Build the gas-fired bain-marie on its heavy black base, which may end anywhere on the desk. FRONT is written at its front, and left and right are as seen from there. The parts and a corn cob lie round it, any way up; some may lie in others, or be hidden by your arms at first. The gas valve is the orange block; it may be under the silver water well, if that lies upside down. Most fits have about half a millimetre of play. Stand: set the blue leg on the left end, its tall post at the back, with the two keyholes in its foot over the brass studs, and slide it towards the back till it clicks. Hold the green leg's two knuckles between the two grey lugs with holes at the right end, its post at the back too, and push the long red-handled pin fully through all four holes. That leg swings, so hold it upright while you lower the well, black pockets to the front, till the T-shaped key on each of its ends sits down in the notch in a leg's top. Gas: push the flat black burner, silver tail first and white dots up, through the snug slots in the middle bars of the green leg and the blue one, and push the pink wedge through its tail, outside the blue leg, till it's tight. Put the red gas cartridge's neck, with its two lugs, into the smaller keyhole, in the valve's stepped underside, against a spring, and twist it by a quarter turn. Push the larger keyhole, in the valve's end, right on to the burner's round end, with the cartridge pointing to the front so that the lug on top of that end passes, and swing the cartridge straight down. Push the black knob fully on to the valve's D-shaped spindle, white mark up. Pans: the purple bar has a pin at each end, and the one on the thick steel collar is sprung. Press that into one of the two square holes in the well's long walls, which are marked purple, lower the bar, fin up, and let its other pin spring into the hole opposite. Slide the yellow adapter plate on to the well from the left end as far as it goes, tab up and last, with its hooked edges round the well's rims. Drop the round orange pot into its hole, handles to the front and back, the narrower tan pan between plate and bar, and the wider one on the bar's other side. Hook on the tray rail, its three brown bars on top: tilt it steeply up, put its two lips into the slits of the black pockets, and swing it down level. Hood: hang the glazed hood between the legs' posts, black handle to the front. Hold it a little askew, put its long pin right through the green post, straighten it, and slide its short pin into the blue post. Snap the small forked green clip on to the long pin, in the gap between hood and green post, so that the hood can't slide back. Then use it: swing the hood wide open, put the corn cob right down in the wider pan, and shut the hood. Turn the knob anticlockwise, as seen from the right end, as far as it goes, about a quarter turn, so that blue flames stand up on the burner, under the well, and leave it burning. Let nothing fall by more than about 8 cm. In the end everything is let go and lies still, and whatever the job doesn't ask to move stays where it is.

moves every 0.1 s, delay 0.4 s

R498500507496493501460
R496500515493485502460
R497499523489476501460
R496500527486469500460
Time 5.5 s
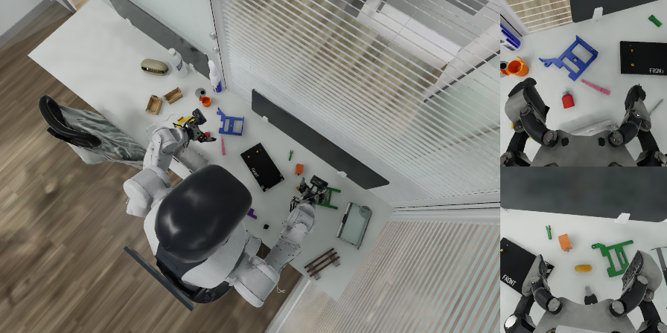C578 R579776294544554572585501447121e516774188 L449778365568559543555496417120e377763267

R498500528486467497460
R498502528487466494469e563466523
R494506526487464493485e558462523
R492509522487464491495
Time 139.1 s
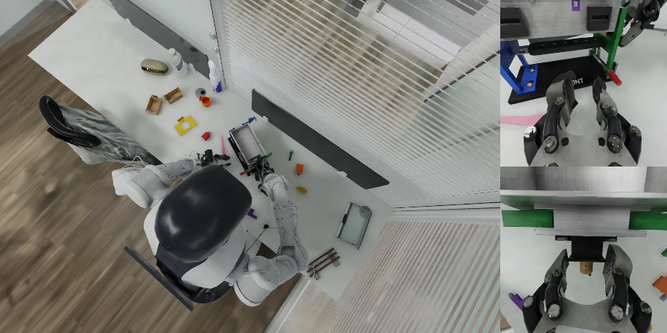C578 R513809318476583550588496548056e544763209 L473811330599500515515498401025e362752293

R498500506
R498500506
R498499506
R497499506
R498499505
R499500503
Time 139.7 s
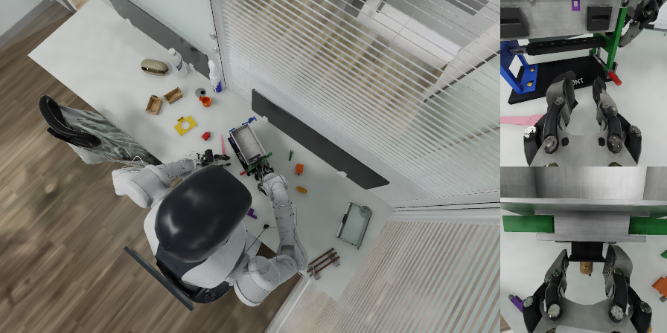C578 R512809319476583550588496548056e544763210 L473811330599500515515498401025e362752293

hold
hold
hold
R501499501500500500514
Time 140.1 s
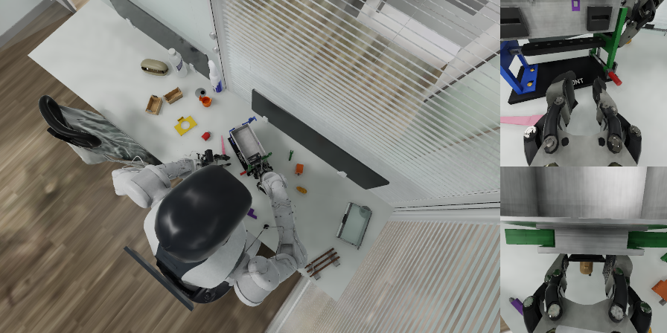C578 R511809321476583551588496548056e543764212 L473811330599500515515498401025e362752293

R501499500500500500512
R501500500500500500510
R499502499
R499501499
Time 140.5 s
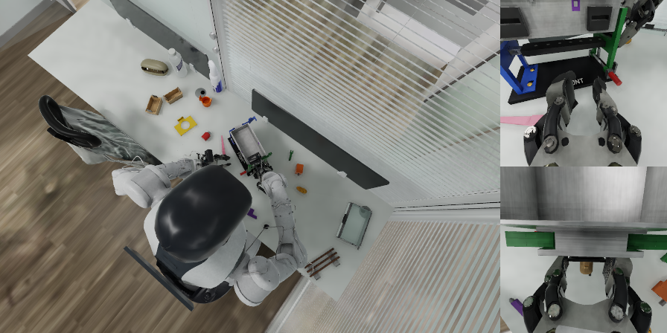C578 R511809321476583551588496548057e543764212 L473811330599500515515498401025e362752293

R499502499
R499502499
R502502491
R505501485
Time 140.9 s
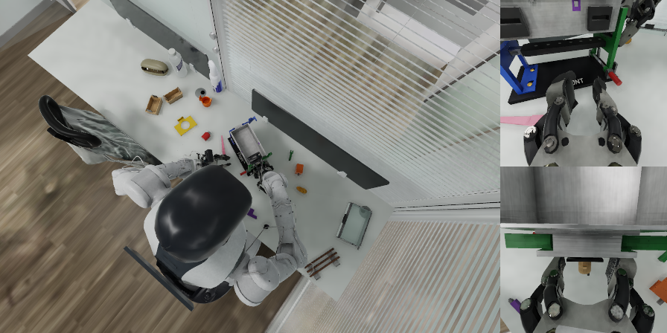C578 R512809321476583551588496547067e543763211 L473811330599500515515498401025e362752293

R503502487
R502504488
R502504487
R503505487
R501504489
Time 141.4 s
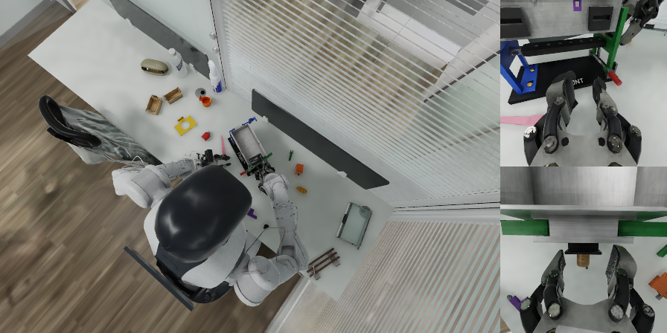C578 R514808319477583551588495547067e545763209 L473811330599500515515498401025e362752293

R499503492
R498505494499499500464
R498508495499499501464
R499510495499499501477
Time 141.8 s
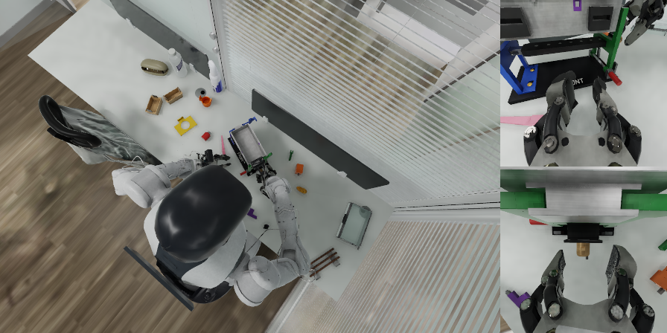C578 R516809315477583551588495547067e546763205 L473811330599500515515498401025e362752293

R499511494499500500495
R499508495
R498506495
R498503496
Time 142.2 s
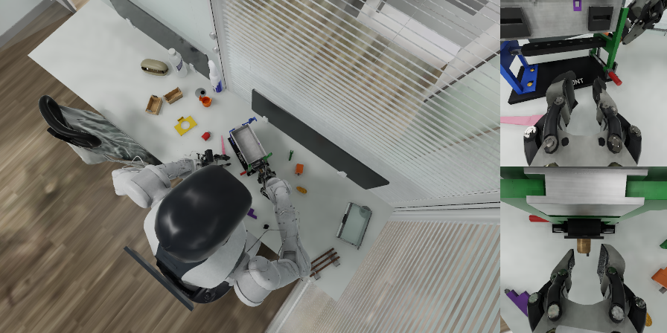C578 R516810314477582552588496547032e546763204 L473811330599500515515498401025e362752293

R498503497
R498503497
R498503497
R497503497
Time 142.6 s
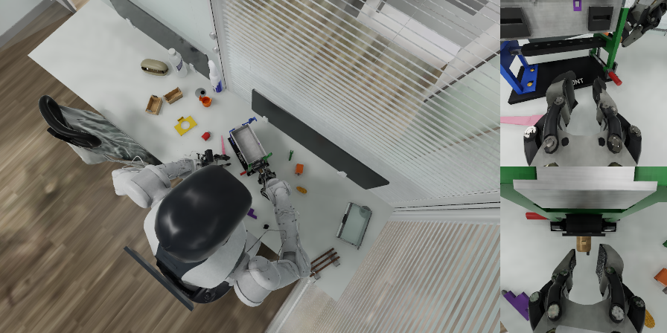C578 R516811314477583552588495547032e545763203 L473811330599500515515498401025e362752293

R498503497
R498503497
R497503497
R497503497
R498503497
R498503497
R497503497
R497503497
R498503497
R498503497
R497503497
R497503497
R498503497
R498503497
R497503497
R497503497
R498503497
R498503497
R497503497
R497503497
R498503497
R496503500
R495503502
R494503503
R495502503
R495502503
R496503502
R496503502
R495503502
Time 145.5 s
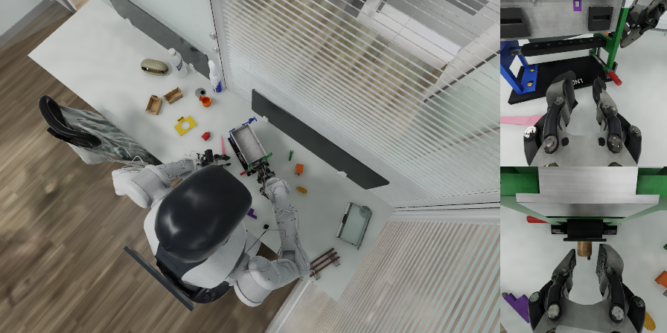C578 R515811316477582552588495547032e545763205 L473811330599500515515498401025e362752293

R495503502
R496504502
R496503503
R496503502499499500500
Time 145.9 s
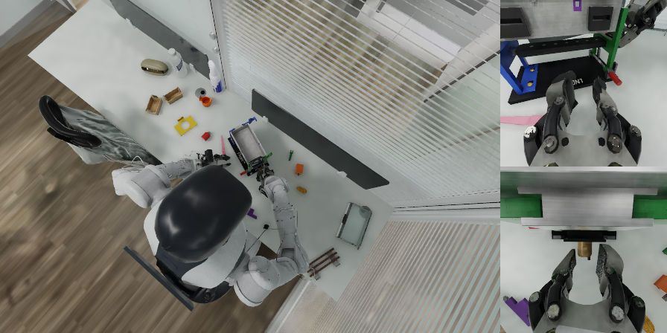C578 R514811318477582552588495547032e544764207 L473811330599500515515498401025e362752293

R495503502
R495503502
R494502503
R500500500500500500500
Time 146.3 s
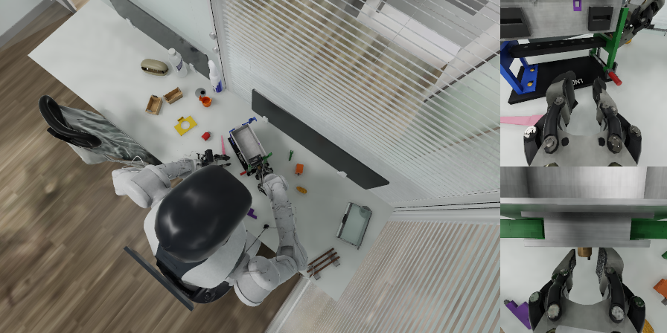C578 R513811320477582552588495547032e543764209 L473811330599500515515498401025e362752293

R500500500
hold
hold
hold
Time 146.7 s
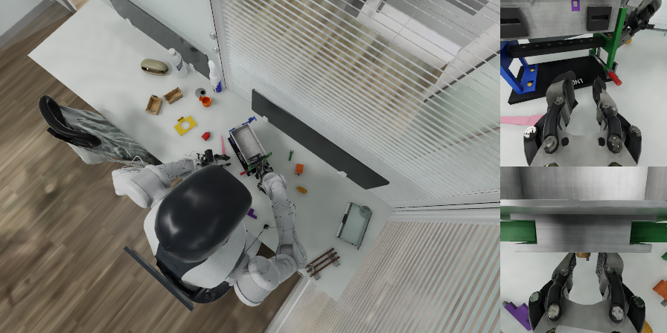C578 R513812321478583551588495546032e543764210 L473811330599500515515498401025e362752293

R504499490 L504497493500506507511
R509496481 L508495486500511513511
R511489478 L515488475501520518507
R507482479 L520487465502527523500
R505483482 L522483461505532522500
R505488486 L522483458505535520500
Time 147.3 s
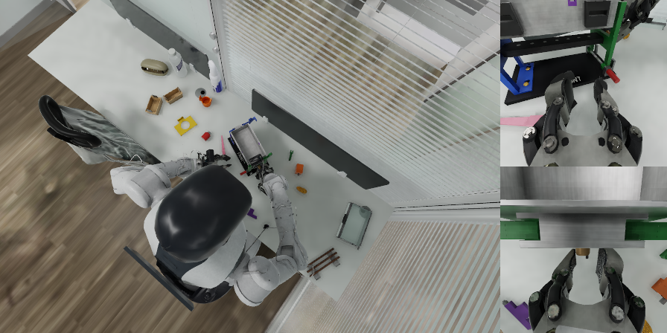C578 R515810318478582553589494546032e544763208 L474811328599510508508499400034e360749297

R502496491 L517486459508534520500
R500501494 L514487461510534520500
R498504495 L507490464512533521500
R498504495 L504492469515532520500
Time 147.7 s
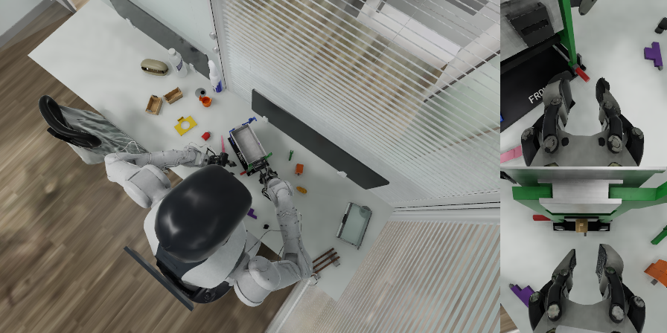C578 R518803312477582553588494546032e548761202 L481808311583544467465497407035e361743310

R498504495 L497498477518531520500e557499540
R499504496 L493502483520531520500e563492540
R499504496e504496501 L489507496521528518500
R499504496e505496501 L488510506520525515500
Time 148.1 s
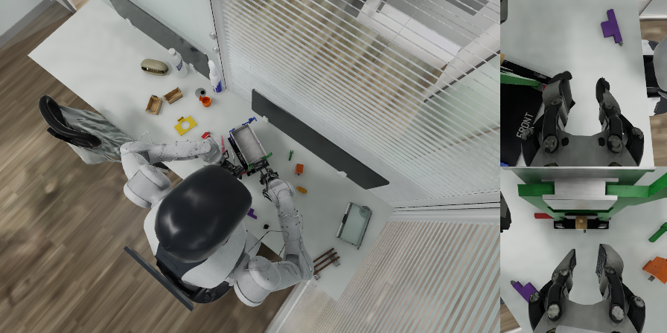C578 R518802312478582553589494546032e548761201 L481807296541573446428491432035e377746323

R499503497 L489511511516519510500e537483519
R498502497 L492509512512514506500e527481517
R498503497 L489510519513512506500
R498503497 L488510522515512506500
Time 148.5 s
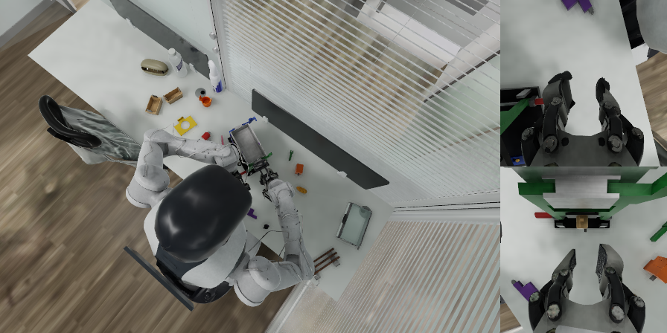C578 R519802312478582552589494546032e549760201 L475810293499592462409483461035e398744335

R498502498 L484513537520513506500
R498502498 L479516552524515506500e513474515
R498502497 L479512563526511504500
R498503497 L480507565526506502500
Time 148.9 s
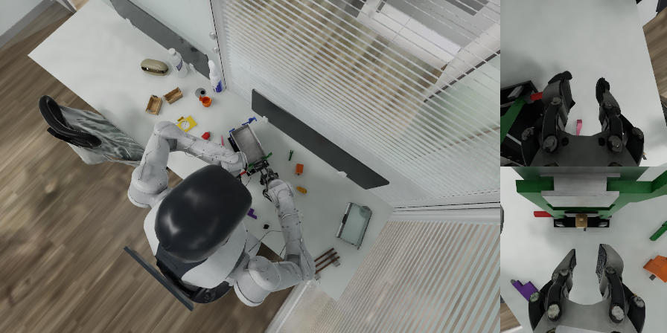C578 R519802312478582552589494546032e549760201 L471814300485597482405480475035e407738340

R498503497 L486501556522502496500
R497502498 L492498546517501491500
R498502498e504496501 L496498531511500492500e485485505
R498503497e505496501 L497499518507499494500e495483506
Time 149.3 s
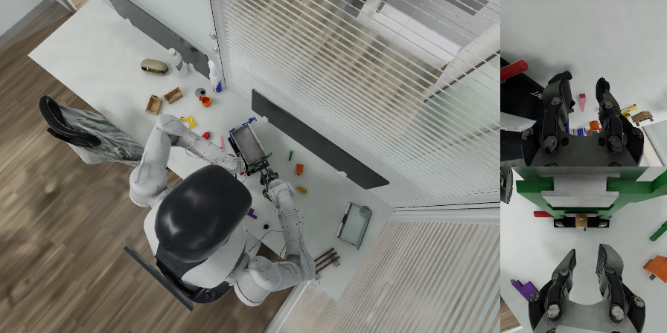C578 R519802311478582552589494546032e550760201 L463819325479596520403483483035e409731344

R499503497 L500497511504501496500
R498502498 L498499503
R498502498
R498502498
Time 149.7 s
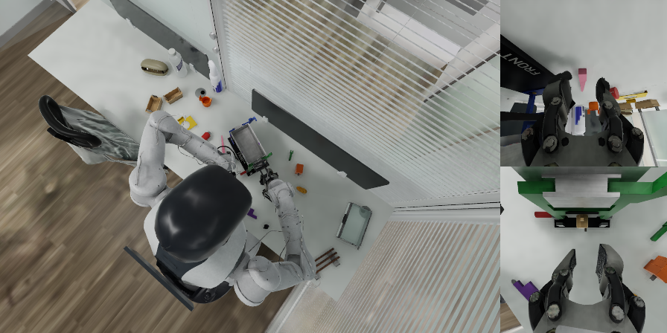C578 R519802311478582552589494546032e550759202 L462818340491592539402498481035e404727346

R497502498
R497502498
R498503497
R498503497
